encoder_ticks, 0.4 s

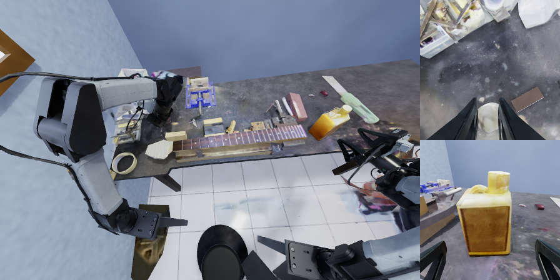R joints -40 128 46 73 -76 -9, 401 -438 81, 81 58 -4, 58 -81 0, 97. L joints -9 119 85 -55 -33 -87, 398 337 60, 11 53 -84, 98 -21 -1, 24. Camera 46 -13 564, 49 16 -86, 18 -98 -8
1589,3509,2568,2881,1184,1943,97,1941,3397,3015,1420,1678,1060,24

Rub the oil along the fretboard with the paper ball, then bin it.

1589,3509,2568,2881,1184,1943,98,1870,3399,3102,1427,1699,1178,17
